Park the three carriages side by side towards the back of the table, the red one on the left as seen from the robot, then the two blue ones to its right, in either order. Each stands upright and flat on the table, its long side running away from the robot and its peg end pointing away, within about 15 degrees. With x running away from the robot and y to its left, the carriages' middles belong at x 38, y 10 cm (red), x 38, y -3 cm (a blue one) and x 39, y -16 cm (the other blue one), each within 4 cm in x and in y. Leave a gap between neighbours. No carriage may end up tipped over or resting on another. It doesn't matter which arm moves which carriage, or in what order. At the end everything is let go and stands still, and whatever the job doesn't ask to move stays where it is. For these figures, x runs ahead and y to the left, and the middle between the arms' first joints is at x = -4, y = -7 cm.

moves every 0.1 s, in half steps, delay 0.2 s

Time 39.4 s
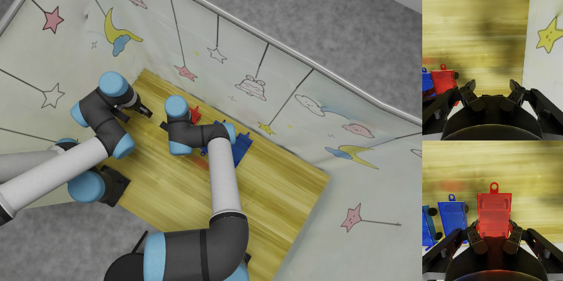C582 R471781309500600500417500555069 L425762320500600500416500555084

R516540518
R513544515
R512546513
R510538510
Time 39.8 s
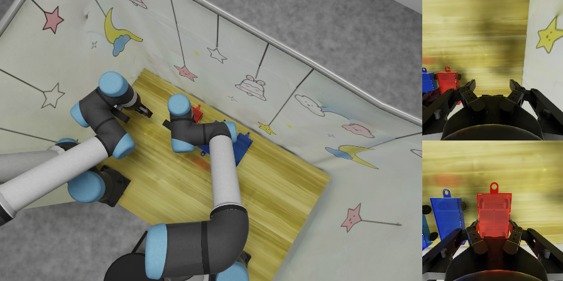C582 R472786311500600500417500555069 L425762320500600500416500555084

R509532509
R508526504
R506520501499500498516
R504514499499500498516
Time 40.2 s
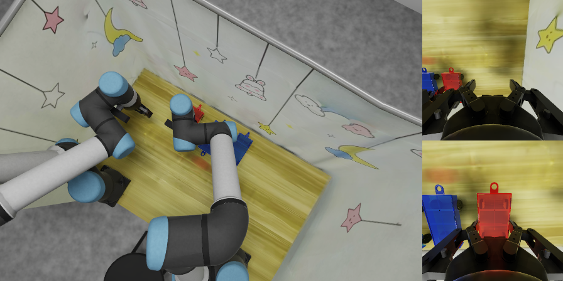C582 R473790313500600500417500555069 L425762320500600500416500555084

R504510499499500498516
R503506498500500500516
R503468498500500500513
R502432499
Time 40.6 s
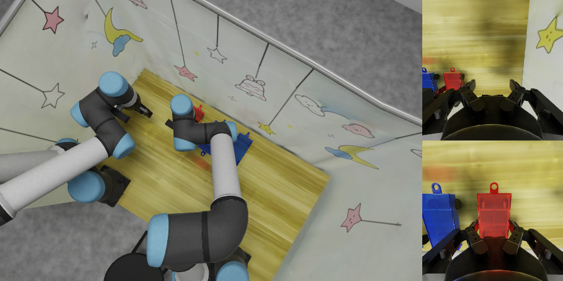C582 R473792313500600500416500555085 L425762320500600500416500555084

R500388493
R496352491
R488338479
R479334468
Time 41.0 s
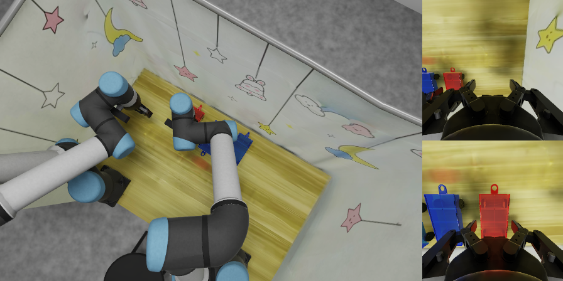C582 R473784312500600500416500555085 L425762320500600500416500555084

R482372471
R485410476
R489446485
R494468492
